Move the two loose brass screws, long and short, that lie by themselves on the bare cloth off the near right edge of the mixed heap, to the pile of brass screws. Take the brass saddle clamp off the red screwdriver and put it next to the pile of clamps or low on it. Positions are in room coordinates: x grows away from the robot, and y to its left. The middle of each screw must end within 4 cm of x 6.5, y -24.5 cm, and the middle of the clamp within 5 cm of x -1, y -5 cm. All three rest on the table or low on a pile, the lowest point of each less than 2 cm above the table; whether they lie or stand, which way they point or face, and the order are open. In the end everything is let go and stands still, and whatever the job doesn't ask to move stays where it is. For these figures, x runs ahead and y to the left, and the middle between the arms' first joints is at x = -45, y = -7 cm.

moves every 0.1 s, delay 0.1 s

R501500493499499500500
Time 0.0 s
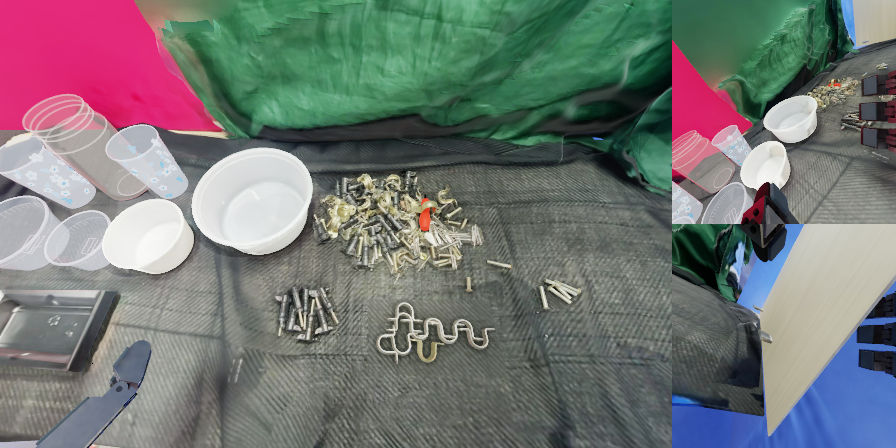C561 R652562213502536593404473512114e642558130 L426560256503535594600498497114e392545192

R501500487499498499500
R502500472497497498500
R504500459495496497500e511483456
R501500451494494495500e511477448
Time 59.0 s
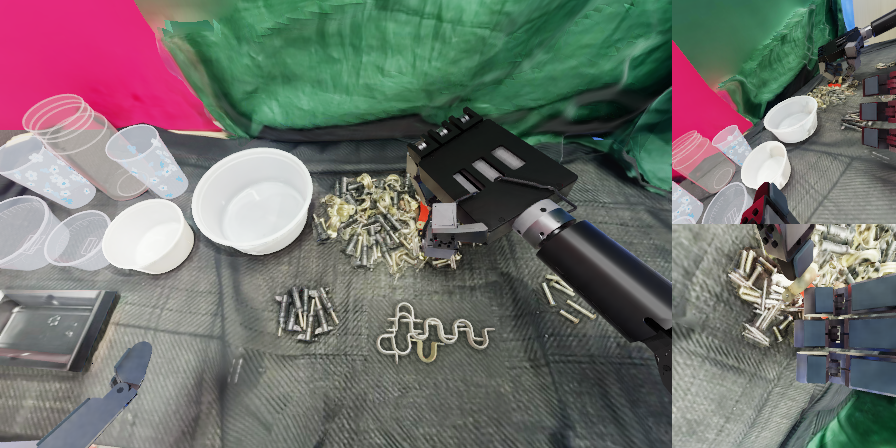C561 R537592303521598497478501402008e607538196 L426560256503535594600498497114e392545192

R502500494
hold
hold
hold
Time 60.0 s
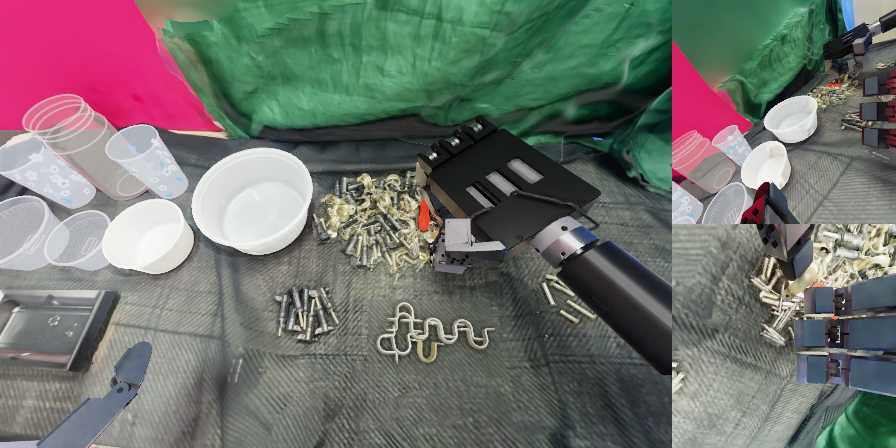C561 R539592295521598496477501403008e607544185 L426560256503535594600498497114e392545192

R502501468
R501502466
R501502465499499500500
R500502464499498500500
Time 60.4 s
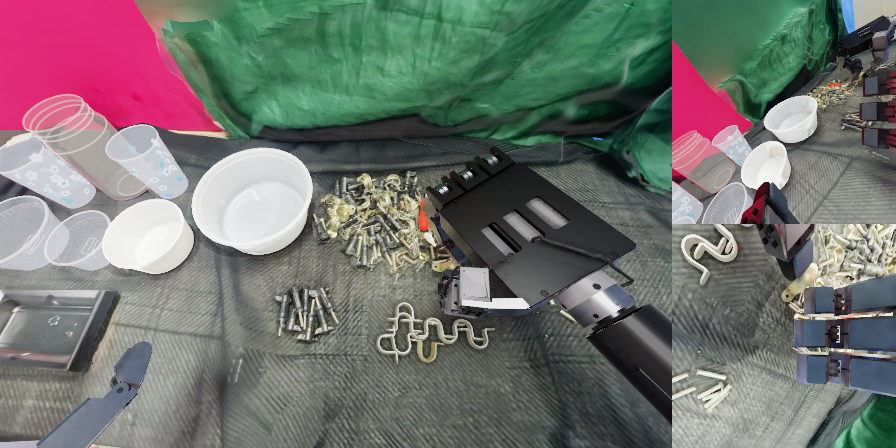C561 R540592281521598496478501402008e605549169 L426560256503535594600498497114e392545192

R500502463499498500500
R500502463
R500502463499498500500
R500502465
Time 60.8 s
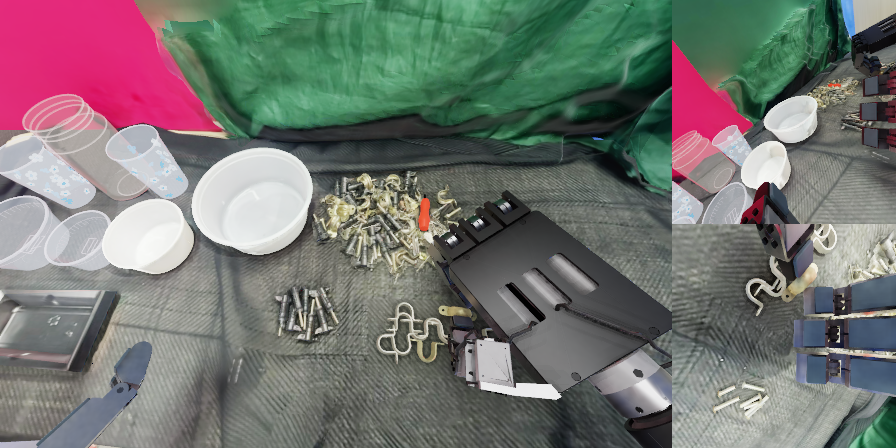C561 R539592266521598496481500402007e604550154 L426560256503535594600498497114e392545192

R500502467500498500500
R500504475
R501506482
R501510491
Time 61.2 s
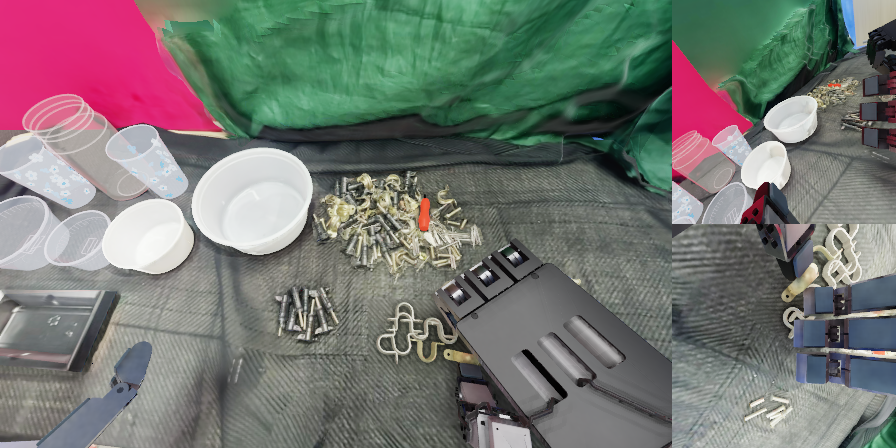C561 R539593255521598496483500401007e605551145 L426560256503535594600498497114e392545192

R500513498499499499500
R501510501
R500507500
R500504500
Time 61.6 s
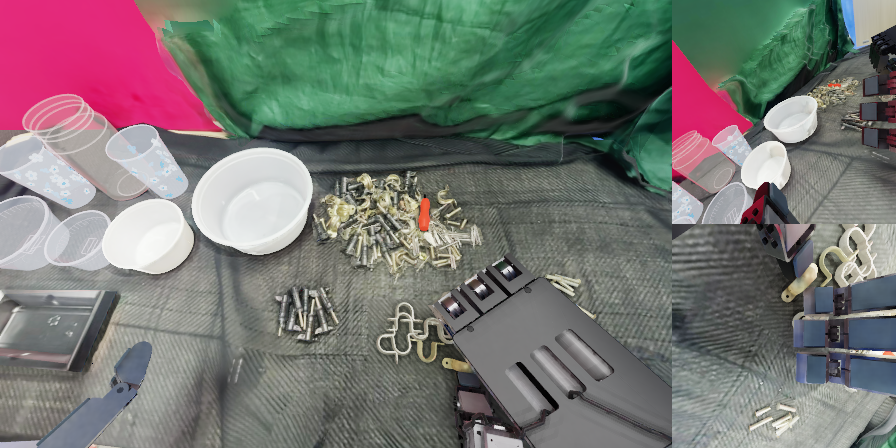C561 R539597254522598496484500401007e608553145 L426560256503535594600498497114e392545192

hold
hold
hold
R500501500
R500502500
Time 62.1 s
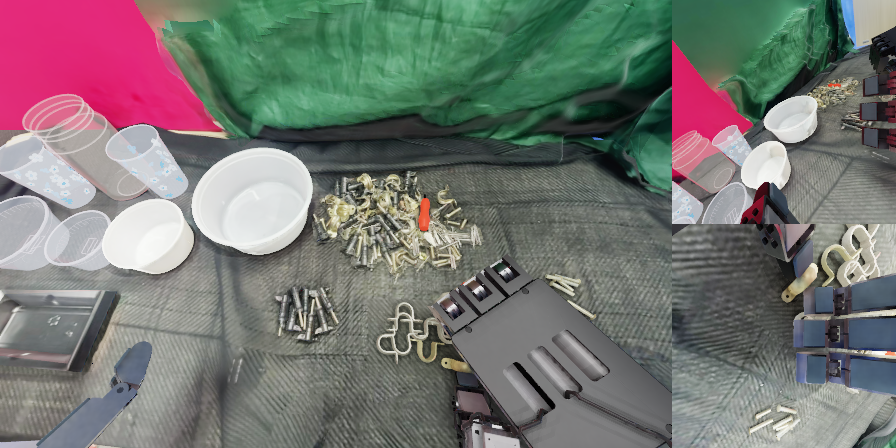C561 R539598254522597496484500401007e609553146 L426560256503535594600498497114e392545192

R500501500500500500514
R500499499500500501514
R500496498500500500511
R501493498500500500508
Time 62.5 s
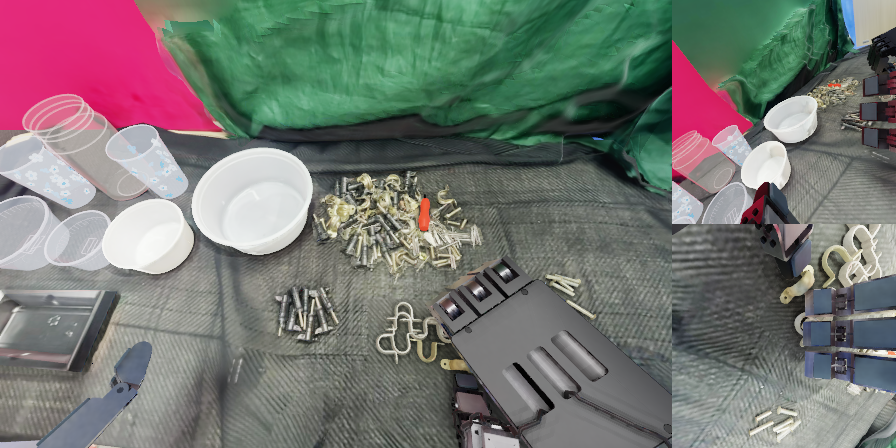C561 R539598254522598496484500401025e609553146 L426560256503535594600498497114e392545192

R500488498
R500485498
R504479498503500503529
R509474497505500505529
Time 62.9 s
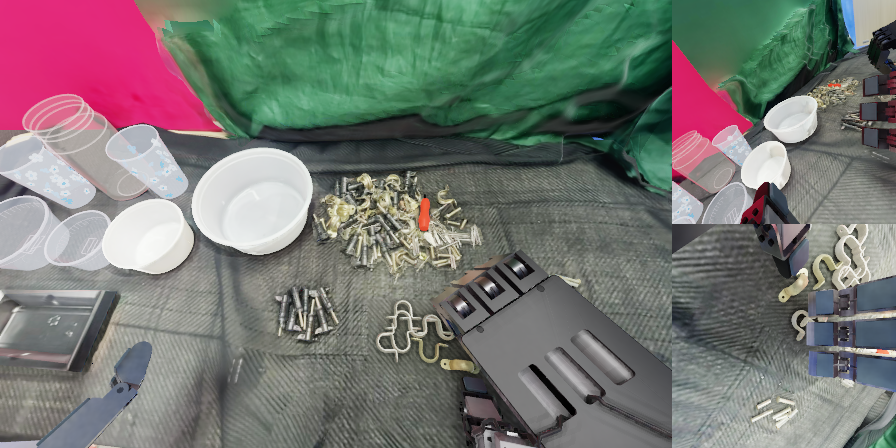C561 R539592253520598497484500401040e608552142 L426560256503535594600498497114e392545192

R518469497508499509507
R524465496510499512500
R521477497508499508500
R513486498505499505500
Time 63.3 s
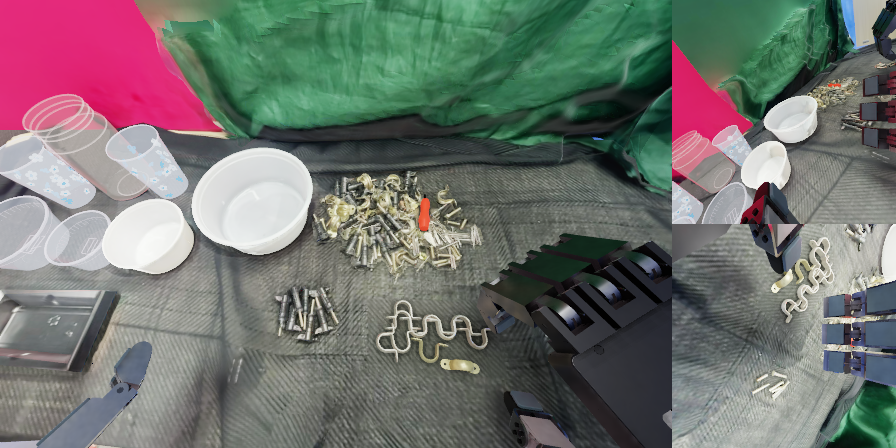C561 R547576252505599511483512402057e623557141 L426560256503535594600498497114e392545192

R507494499503500502500
R503499500
hold
hold
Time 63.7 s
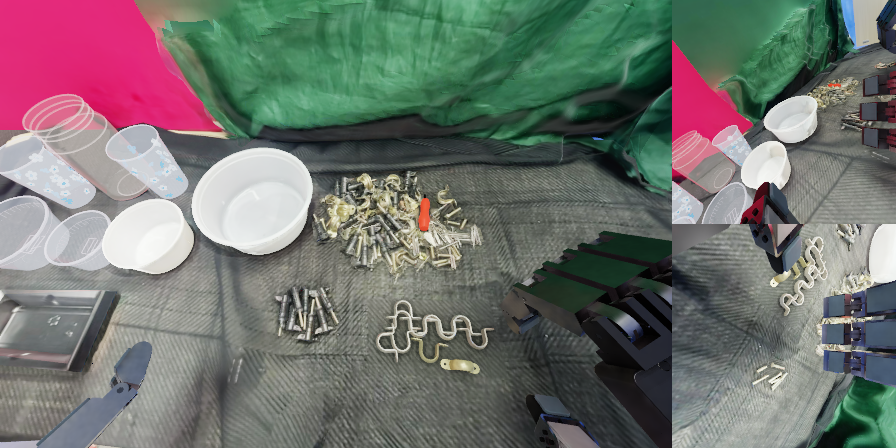C561 R549576251504599513483514402057e630559142 L426560256503535594600498497114e392545192

hold
hold
hold
hold
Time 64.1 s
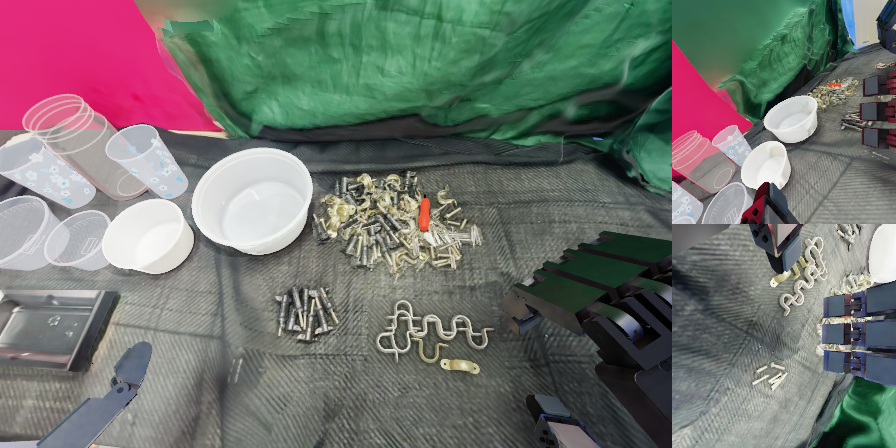C561 R549576251504599513483514402057e630559142 L426560256503535594600498497114e392545192

hold
hold
hold
hold
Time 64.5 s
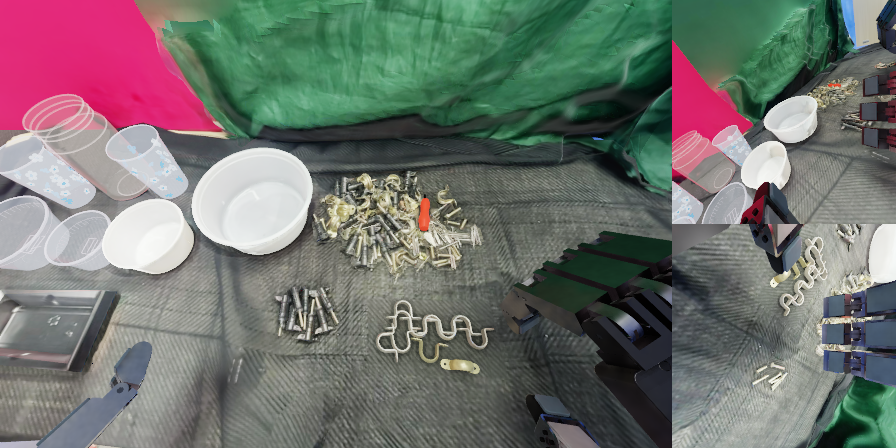C561 R549576251504599513483514402057e630559142 L426560256503535594600498497114e392545192

hold
hold
hold
hold
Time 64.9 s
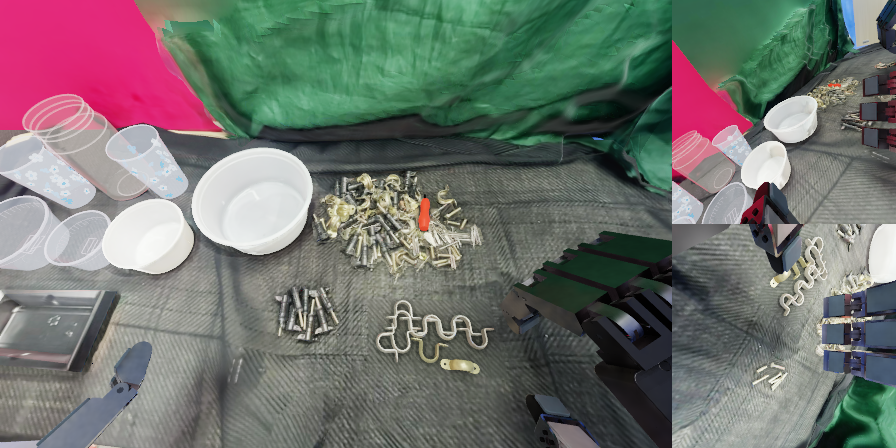C561 R549576251504599513483514402057e630559142 L426560256503535594600498497114e392545192

done
